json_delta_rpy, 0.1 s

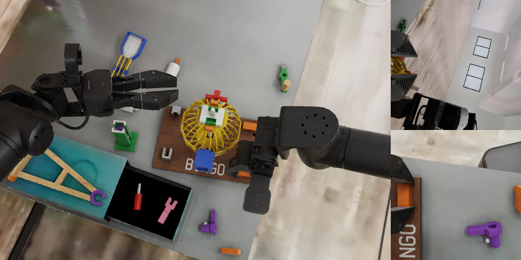R 389 -84 24, 1 1 -100, 18 98 1, 39. L 516 87 245, 10 -99 -8, -96 -11 26, 28. Camera 154 42 1013, 33 0 -94, -1 -100 0

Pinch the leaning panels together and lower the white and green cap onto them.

{"right": {"position": {"x": -0.8, "y": -0.7, "z": 0.0}, "grip": 0.00}}
